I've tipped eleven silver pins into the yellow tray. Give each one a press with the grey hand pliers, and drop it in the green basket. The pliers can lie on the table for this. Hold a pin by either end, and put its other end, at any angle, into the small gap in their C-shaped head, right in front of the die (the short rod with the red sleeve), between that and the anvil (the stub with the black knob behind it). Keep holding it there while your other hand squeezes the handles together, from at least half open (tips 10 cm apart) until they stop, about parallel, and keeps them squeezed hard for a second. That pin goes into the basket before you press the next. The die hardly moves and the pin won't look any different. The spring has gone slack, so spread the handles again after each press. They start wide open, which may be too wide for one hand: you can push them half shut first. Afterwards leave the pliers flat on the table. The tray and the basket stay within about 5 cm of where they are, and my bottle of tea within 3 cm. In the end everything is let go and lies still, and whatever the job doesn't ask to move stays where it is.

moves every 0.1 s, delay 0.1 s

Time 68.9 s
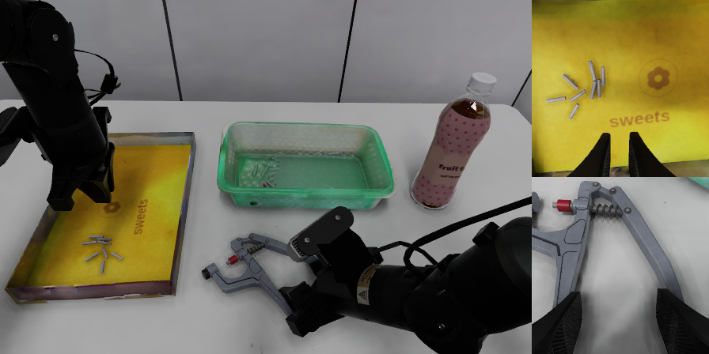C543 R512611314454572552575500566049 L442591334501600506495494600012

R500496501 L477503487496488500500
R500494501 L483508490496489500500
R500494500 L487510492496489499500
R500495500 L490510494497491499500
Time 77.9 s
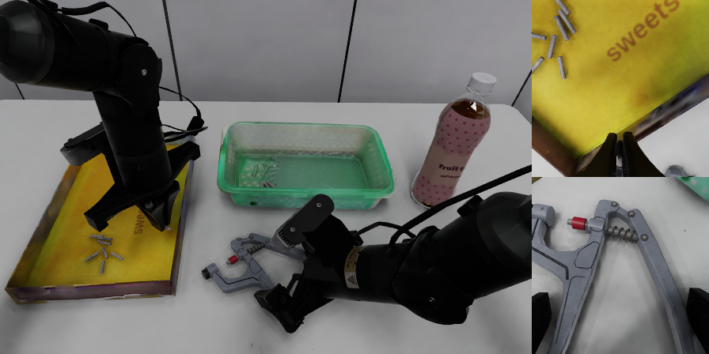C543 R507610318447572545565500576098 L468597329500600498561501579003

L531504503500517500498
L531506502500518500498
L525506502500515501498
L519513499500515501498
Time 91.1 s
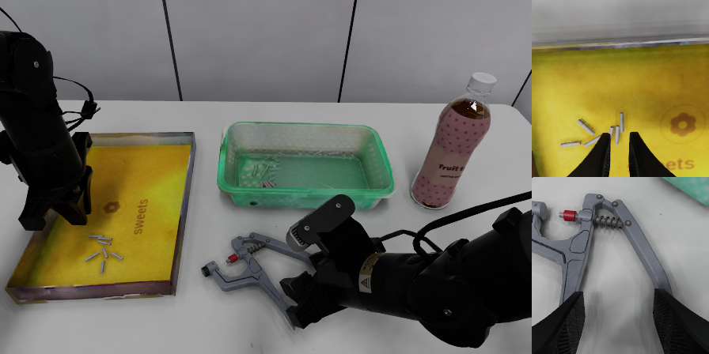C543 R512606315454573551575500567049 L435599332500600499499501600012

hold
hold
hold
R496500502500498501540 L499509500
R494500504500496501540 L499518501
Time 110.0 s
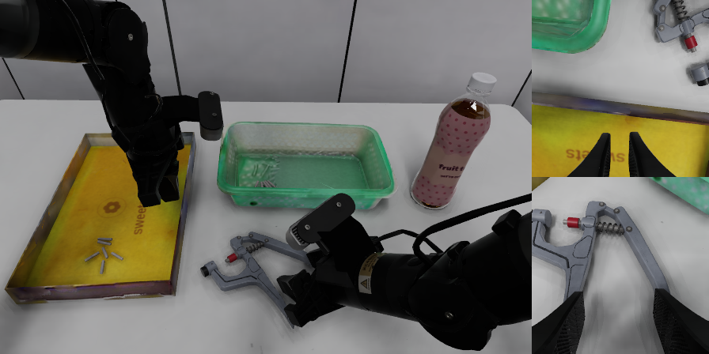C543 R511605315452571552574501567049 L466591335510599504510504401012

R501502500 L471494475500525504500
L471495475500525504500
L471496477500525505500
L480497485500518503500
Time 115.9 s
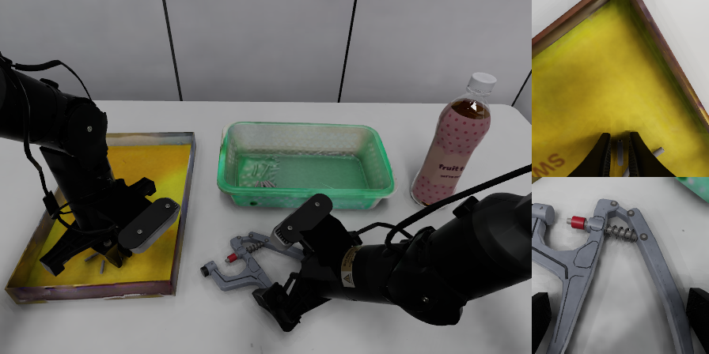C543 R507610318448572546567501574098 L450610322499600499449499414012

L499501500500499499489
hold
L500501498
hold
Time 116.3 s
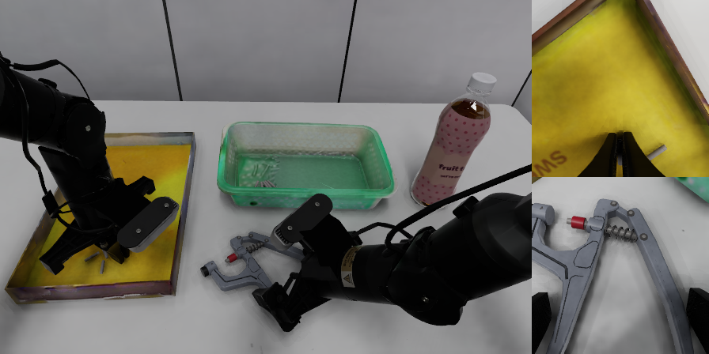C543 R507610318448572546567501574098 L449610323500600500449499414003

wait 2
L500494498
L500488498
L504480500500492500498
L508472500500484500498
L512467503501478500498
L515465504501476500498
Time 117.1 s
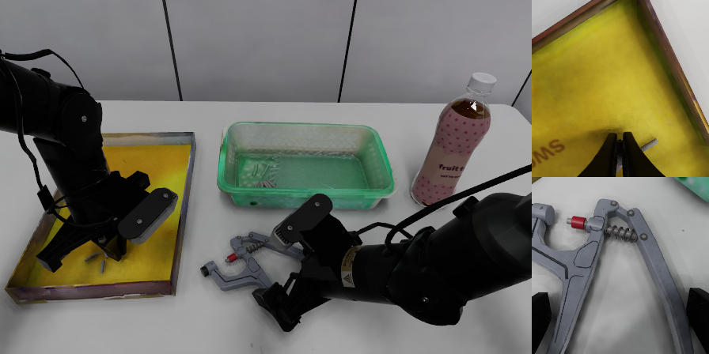C543 R507610318448572546567501574098 L450605322499600498461498408003

L512473503501484499498
L508482502501491499498
L505488501501497499498
L505490502
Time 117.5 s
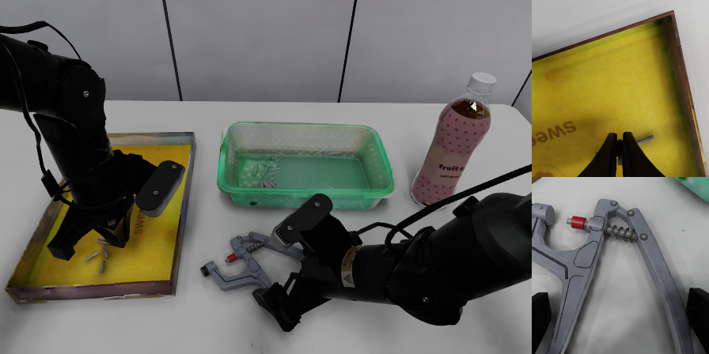C543 R507610318448572546567501574098 L452601323499600498475497403003

L505491502
L505490503
L504492502
L503495501
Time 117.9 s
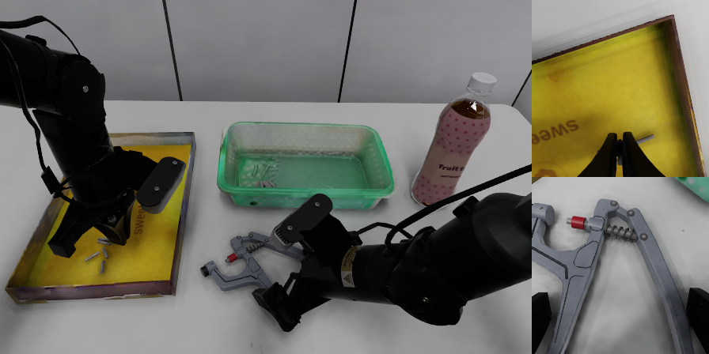C543 R507610318448572546567501574098 L452599323500600499475499403003

L501498500
hold
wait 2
L503500501500492500498
L506500502500483501498
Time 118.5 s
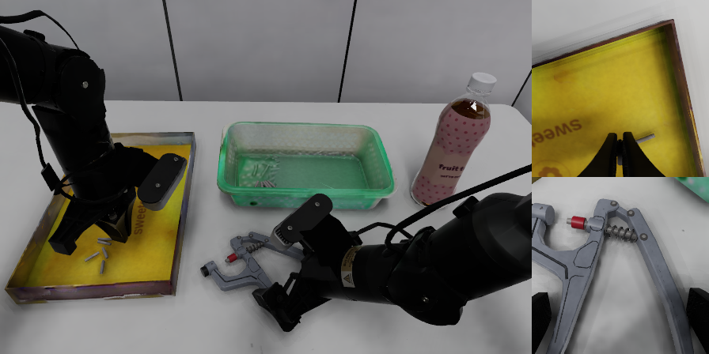C543 R507610318448572546567501574098 L453598323500600499477499403003

L509500502500477501498
L509501502500475501498
L509503502499475501498
L509505502499474501498
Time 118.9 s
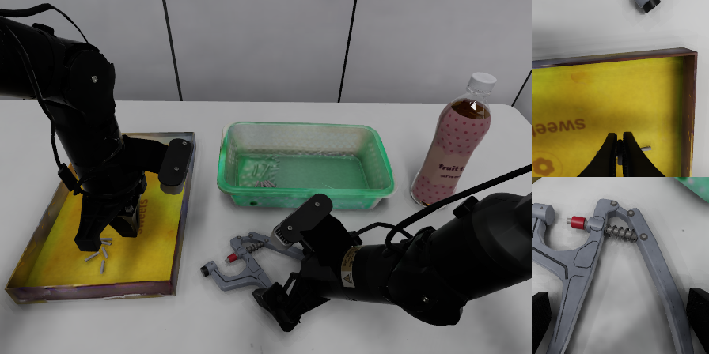C543 R507610318448572546567501574098 L457597324501600500504500400003

L510505502499474501498
L510505502499474501498
L511505503499475501498
L512505504499475501498
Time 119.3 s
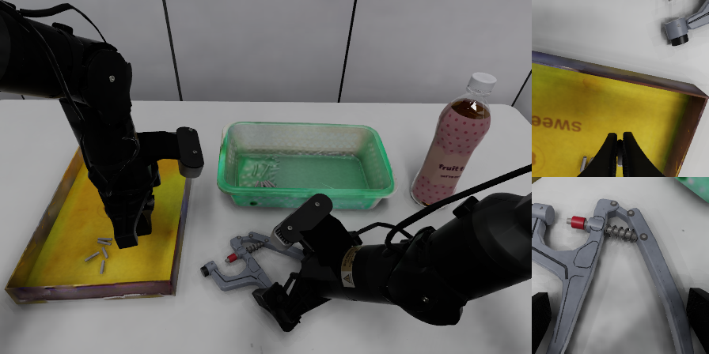C543 R507610318448572546567501574098 L461597325501600500533500406003

L513504504499474502498
L513504504499474502498
L514504504499474502498
L514505504499475501498
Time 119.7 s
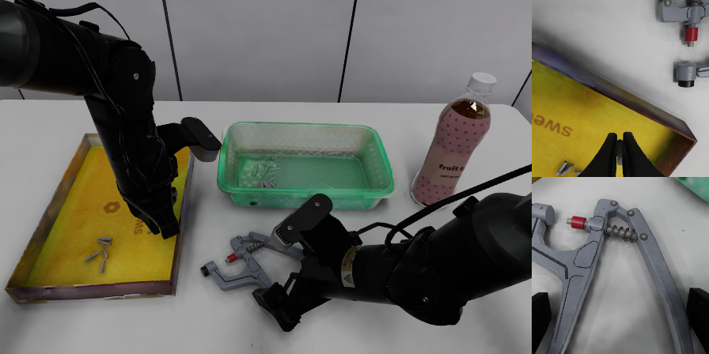C543 R507610318448572546567501574098 L467597326501600500559499420003

L515505504499475501498
L515505505499475502498
L516504505499474502498
L516504505499474502498
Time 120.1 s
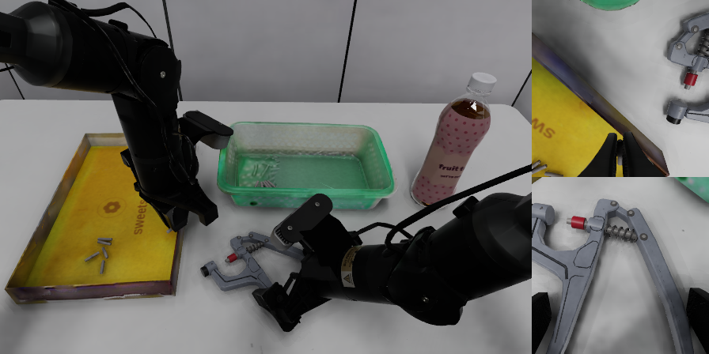C543 R507610318448572546567501574098 L473597328501600499580499440003

L515506504499474502498
L514507504499475502498
L512509503499475502498
L512510502500475502498
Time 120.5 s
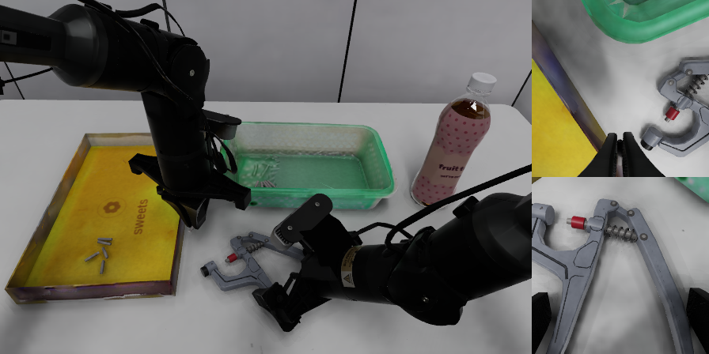C543 R507610318448572546567501574098 L479597329501600499594499466003

L509513501500474502498
L507515500500474501498
L504516500500474501498
L502517500501475501498
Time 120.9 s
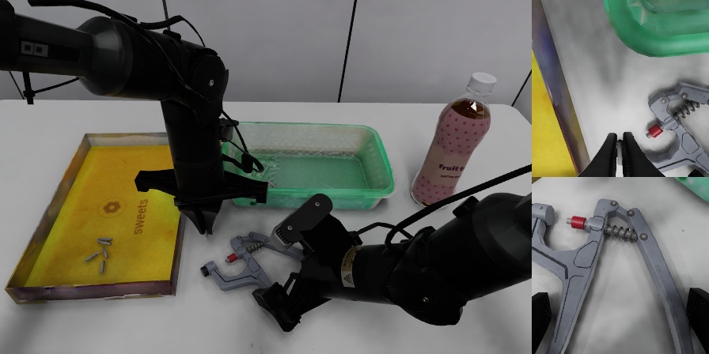C543 R507610318448572546567501574098 L481600328500600497600500495003

L502517499501475501498
L501518498501475501498
L501517498501474501498
L501517498501474501498
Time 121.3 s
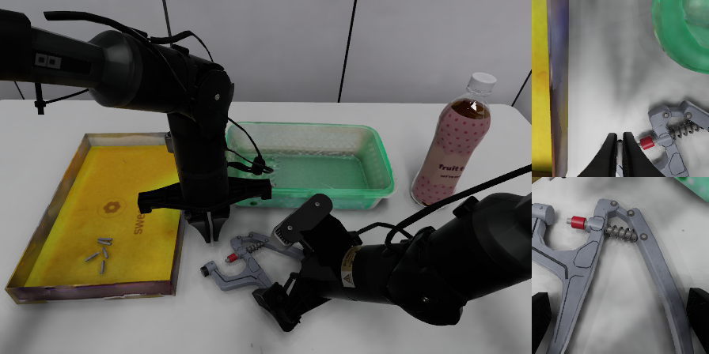C543 R507610318448572546567501574098 L482603327500600498597500524003

L501516498501480501498
L500515498501487501498
L500514498501494501498
L500513499
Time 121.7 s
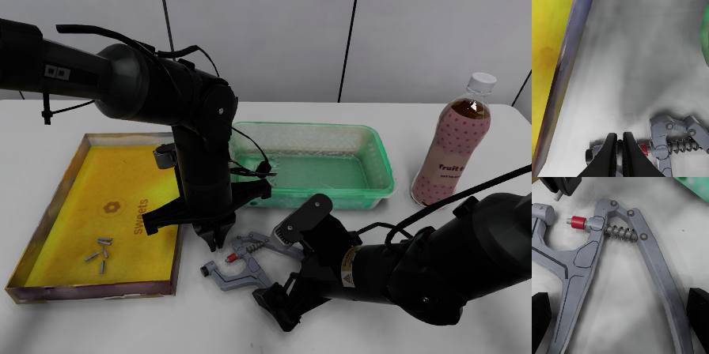C543 R507610318448572546567501574098 L483606326500600498591500542003

L500512499
L499512499
L498511500
L498509501
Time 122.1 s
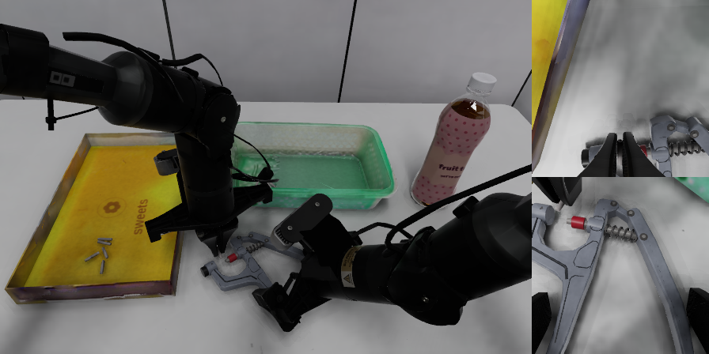C543 R507610318448572546567501574098 L484607325501600498590500543003

L498508501
L498507501
L498506501
L499504501
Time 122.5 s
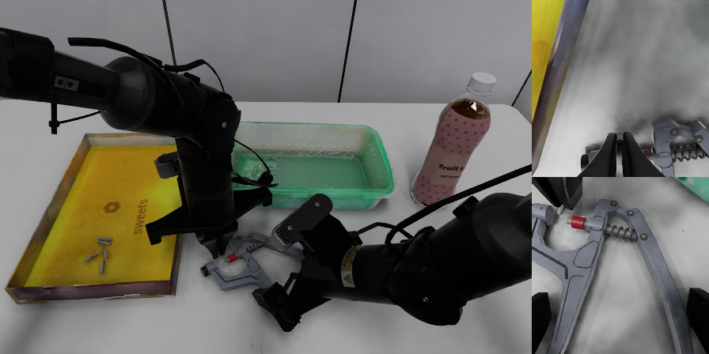C543 R507610318448572546567501574098 L483609325500600499590501543003

hold
hold
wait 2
R499501499500501500500
R497500498500502500500
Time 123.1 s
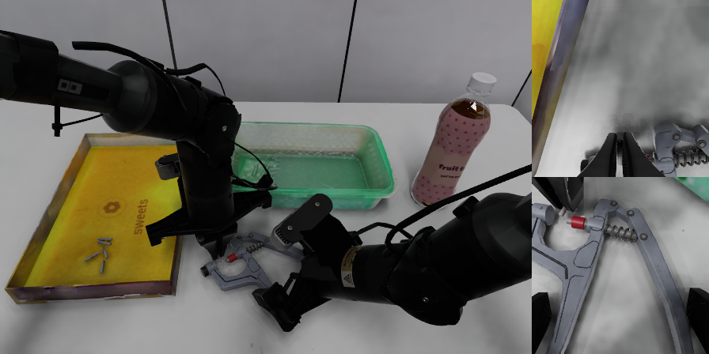C543 R507610318449572546568501574098 L483609325500600499591501542003

R497500497500504500489
R496501495500505500489
R497501494500506500485
R497500494500507500490
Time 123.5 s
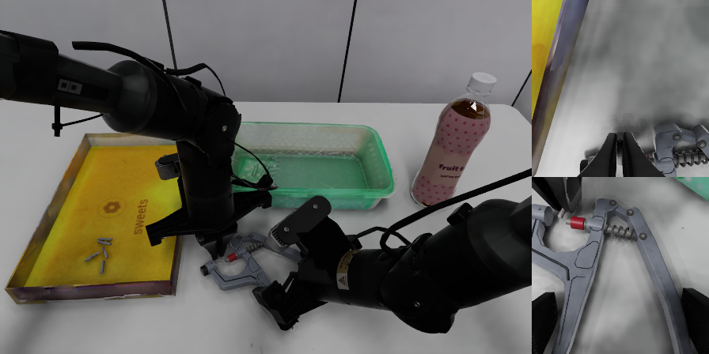C543 R506611317452572549572501570084 L483609325500600499591501542003

R496499495501507500486
R496499496501507500490
R496499496501507501487
R496498496501507501491
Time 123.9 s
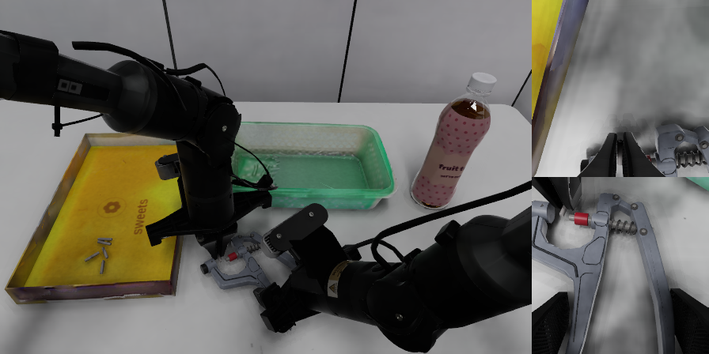C543 R506611315456573553577500564067 L483609325500600499591501542003

R496498498501505501488
R498499500501503500492
R498499501501501500495
R498498502
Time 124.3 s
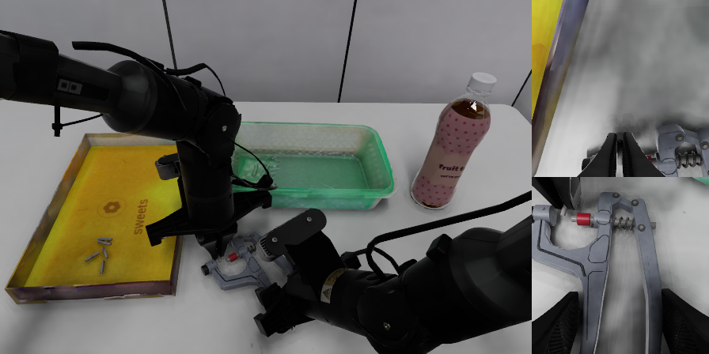C543 R505611314459573554580500561055 L483609325500600499591501542003

R498498502
R498498502
R498498502501500501460
R498498502501500501460
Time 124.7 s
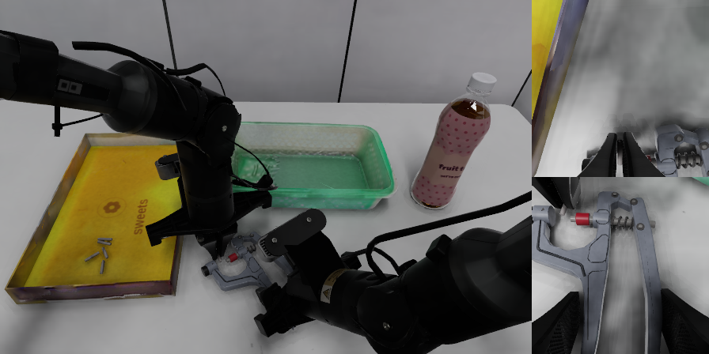C543 R505611314459573554580500561054 L483609325499600499591501542003

R498498502501500501460
R498498502501500501460
R498499502501500501460
R498499502
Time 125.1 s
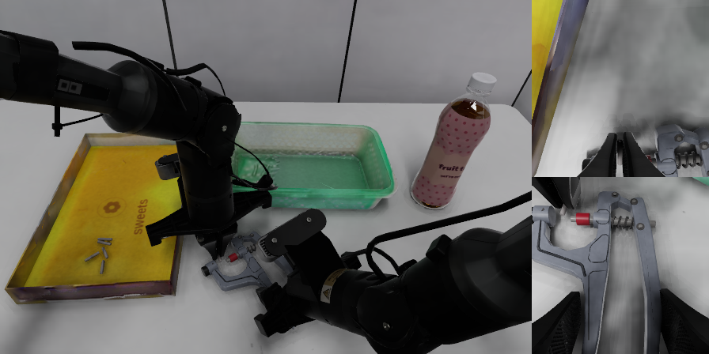C543 R505611314459573555580500561054 L483609325499600499591501542003

R498499502
R498499501
R499499501
hold
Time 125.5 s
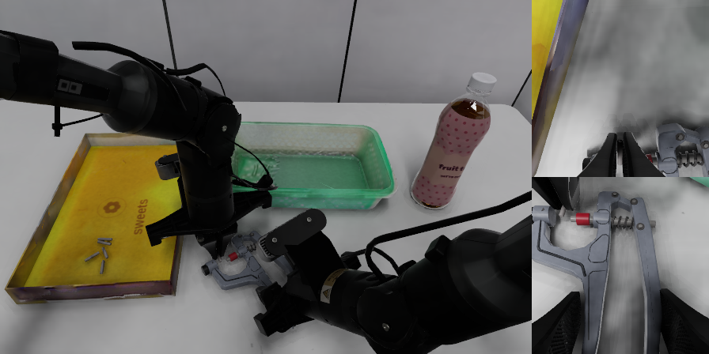C543 R505611314459573555580500560054 L483609325499600499591501542003

hold
hold
hold
hold
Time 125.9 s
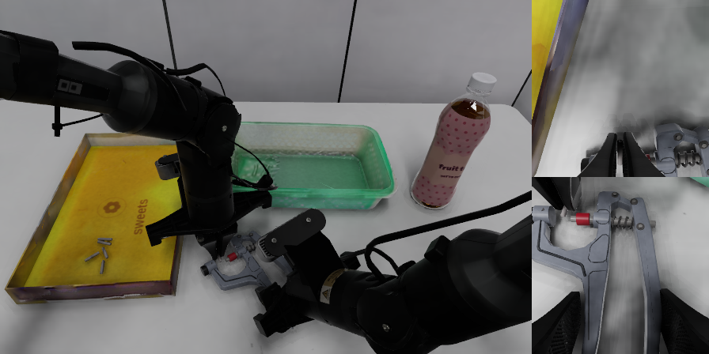C543 R505611314458572555579500561054 L483609325499600499591501542003

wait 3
R499499500500500500515
R499499500500500500515
R499499500500500500512
R502501498
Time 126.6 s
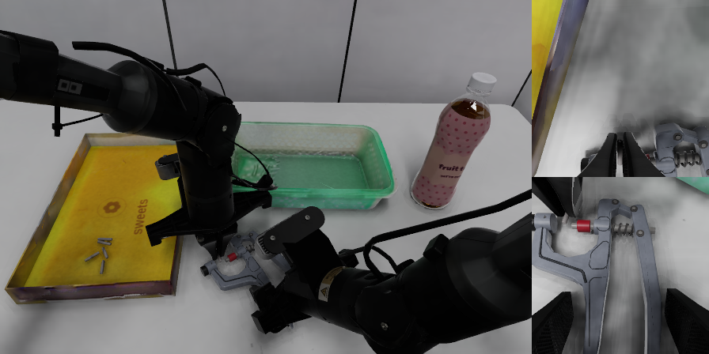C543 R504610315457571556580500561067 L483609325499600499591501542003

R503503497
R503503497
R503503497
R502503497
R502503497
R502503498
R502502498
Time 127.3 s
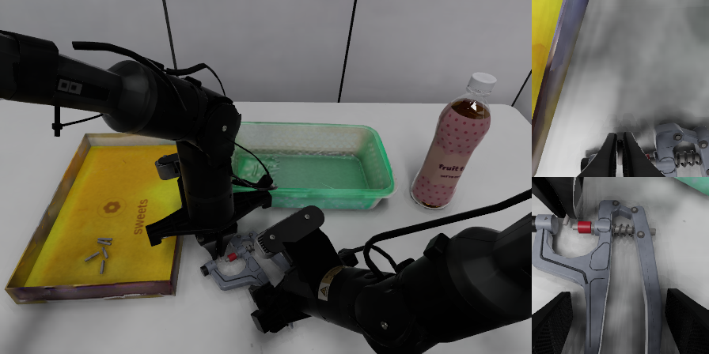C543 R504610315458572555579500561067 L483609325499600499591501542003

R502501499
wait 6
R500494500 L501490502500501500498
R499487500 L502481504501503500498
R500484499 L503469508504510499498
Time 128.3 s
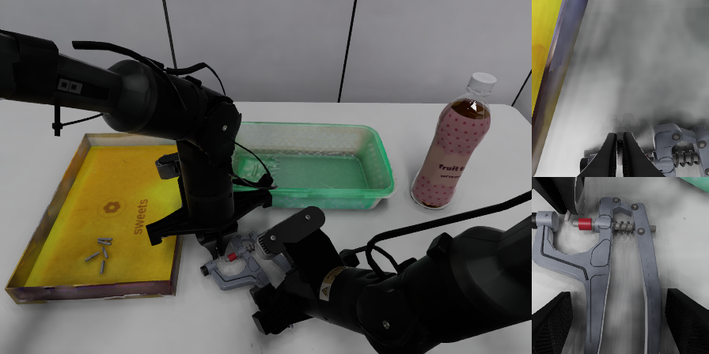C543 R505609315458572555579500561067 L484608326500600499591501542003

R501484499 L504459509507516498498
R502489498500503500500 L506455515510520498498
R503494497500506500500 L509455520510520498498
R502498497500506500500 L507465517508516499498
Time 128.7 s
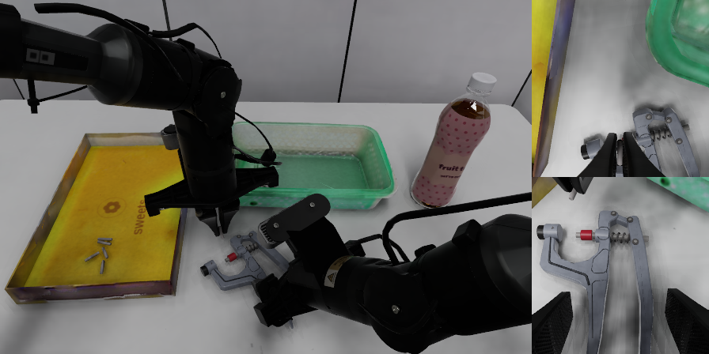C543 R505605314459572556581500559067 L486597330503600507597495525003

R502500498500505500460 L509476523507515499498
R501500499501504500460 L513485530507516499498
R500499500502503501460 L512490529506514499498
R500499501502503501473 L511496532507515500498
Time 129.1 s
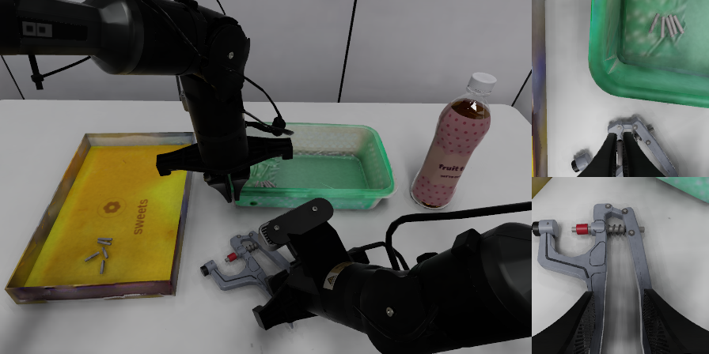C543 R506605313463573557584501554021 L491591338507599515599492507003

R501500502502503501486 L511498536507515500498
R500500502502503500500 L509499533506513500498
R501501501501503500500 L510499534506514499498
R501501501501503500500 L511499536507515499498
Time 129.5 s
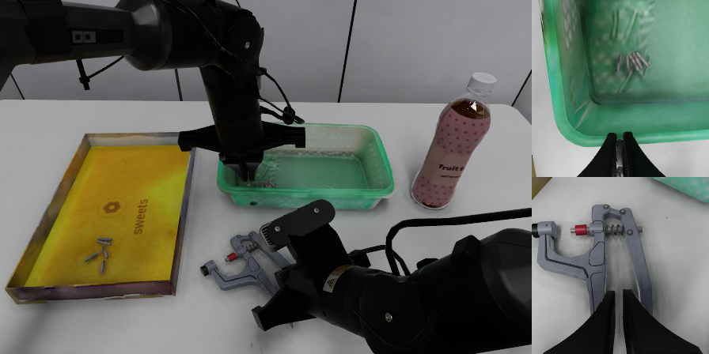C543 R507605313464573558585501552004 L496591349510597520599491492003

R501501501501503500500 L510499532506514499498
R500507502 L509509529506514499498
R500513502 L509520527506514498498
R500512502 L507517520505511498498
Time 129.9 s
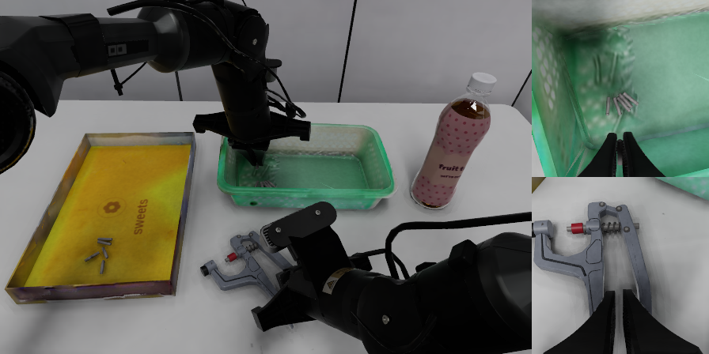C543 R507606313465573559587501550004 L499595358514596524596492475003

R499512501 L507519517504506498498
R498512501 L506519515503502498498
R498509501 L505512512502500497514
R498505501 L502505509502499498509
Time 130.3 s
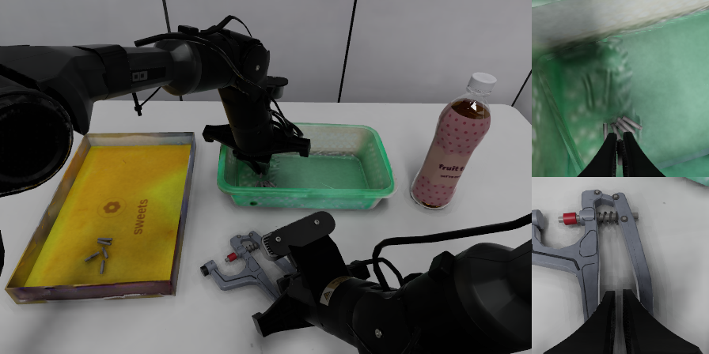C543 R507610313466573559587501550004 L500603361515596525595493469006

R502501503502496500500 L499488506502499498505
R505500504502492500500 L498474506502499497500
R508500506502490500500 L492465502501506499500
R508499508502489501500 L488457498500512501500
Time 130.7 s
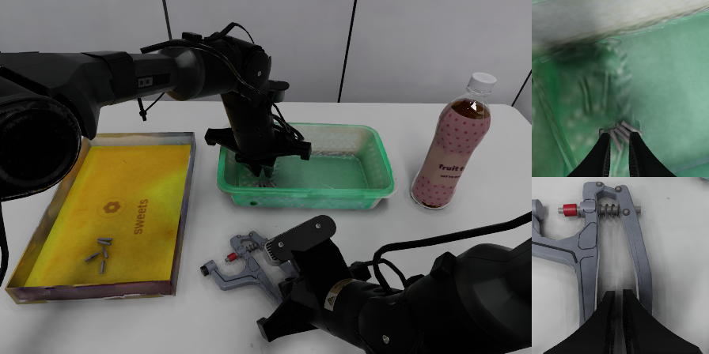C543 R509611313462573557583500556004 L500601361516596525594493468012

R507498509501489501524 L477464491500518503500
R507498508501488502524 L468473485499522504500
R504498506501492501527 L461484481498523505500
R501499502500496501515 L459491479498523505500
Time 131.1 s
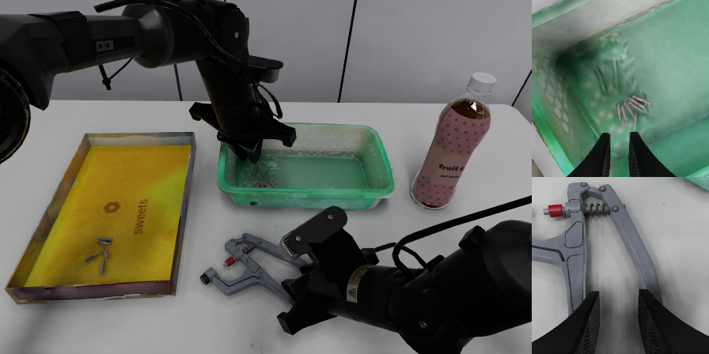C543 R511611315455573552576500565034 L492592358516597520585496448012

R499498502501499501507 L472494485499516503500
R500498502500500501516 L473493486499516502500
R500498502500500501516 L471493485500518502500
R499499501500500501508 L478493489500515501500
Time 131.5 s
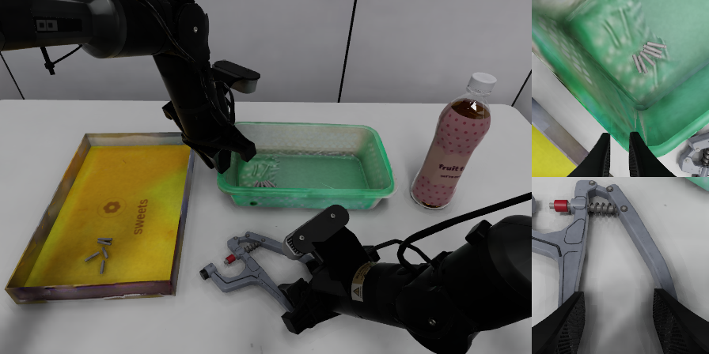C543 R512611315455572552575500566055 L481592351514598513573498431012

L474493489501516502500
L470493487500517503500
L477493489500514502500
R499499501501500500492 L474493488500515502500
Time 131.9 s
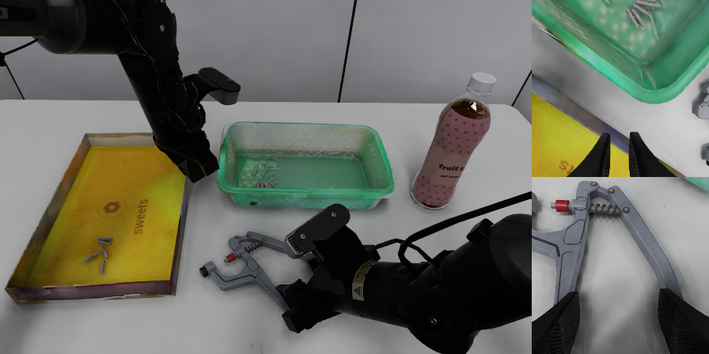C543 R511610315454572552575501566056 L472592347512599509558500419012

R500499501501500500492 L469493483499517503500
L476494486499514502500
R500495501 L473495485499516502500
R499491501 L468495482499518503500
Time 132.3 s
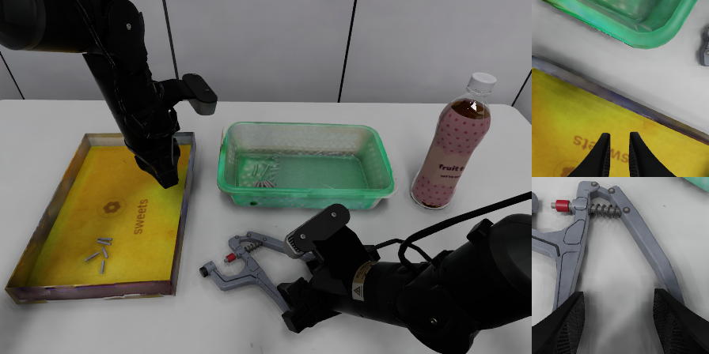C543 R511610315454572552575500566049 L464591343510599506544501410012

R500492500 L475495485499515502500
R501492499 L472495485499515503500
R501491500 L468495483499517504500
R501493500 L474496485499514503500
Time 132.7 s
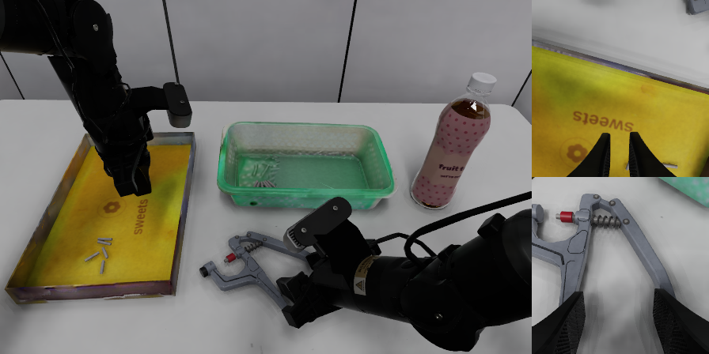C543 R511607316454571553575500566049 L456591337508600503527501404012

R501496500 L474500486499516504500
L475503487498516504500
L478504488499515504500
L483507492499514504500
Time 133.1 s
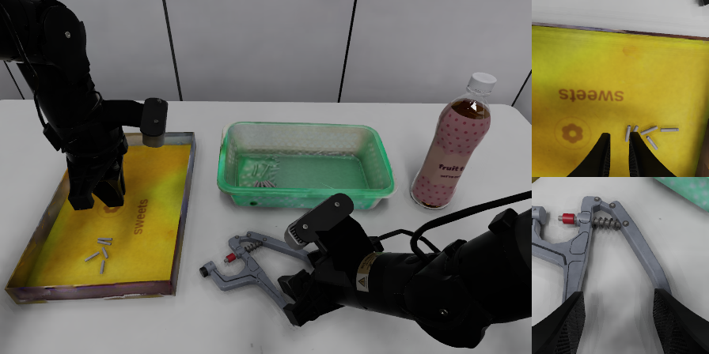C543 R511606315454572552575500566049 L448592333504600500509500400012

L488509495500514503500
L492509497500513503500
R499499501 L493509499500511503500
L495507500500507502500
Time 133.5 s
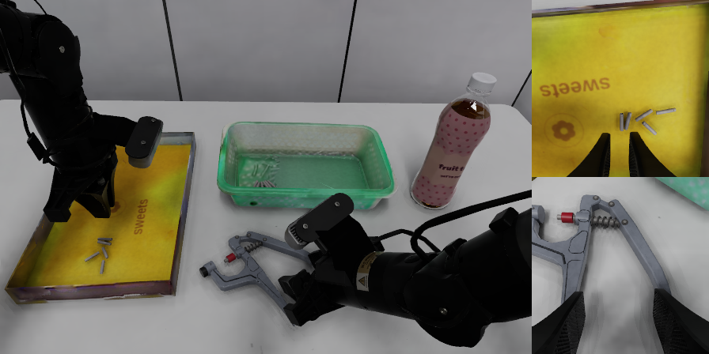C543 R512606315455572552575500566049 L445595331500600499495499400012

L496508500500503501500
L497509500
L497510500
L497510499
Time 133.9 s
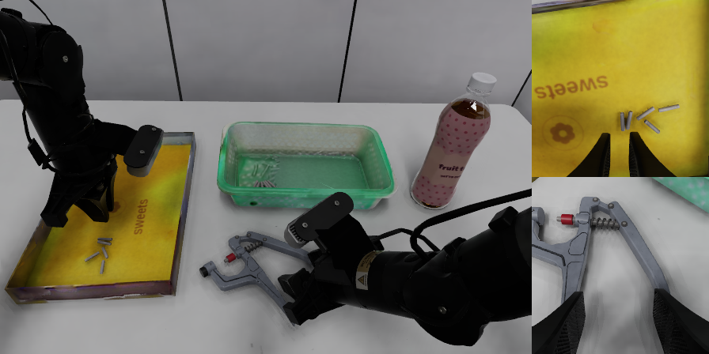C543 R512606316455572552576500566049 L445597331499600499493499400012

L497508500
L498505500
L498503500
L498502500
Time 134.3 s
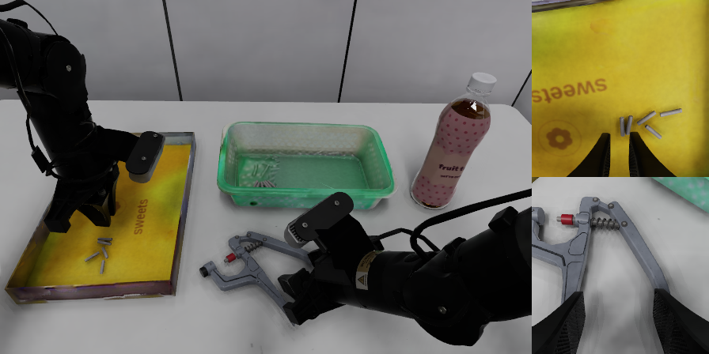C543 R512606316455572552576500566049 L445599331499600499493499400012

L497502500
L497501500
L498501499
hold
hold
